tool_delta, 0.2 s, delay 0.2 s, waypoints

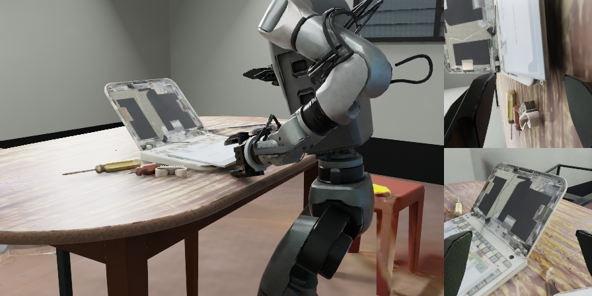R 81 76 1270, -95 5 -30, -30 1 95, 81. L 16 219 922, -52 30 80, 16 95 -25, 51. Camera 253, 0 21 98, 100 0 0

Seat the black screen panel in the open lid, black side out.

R500500500500499501501 L506496518501497498499
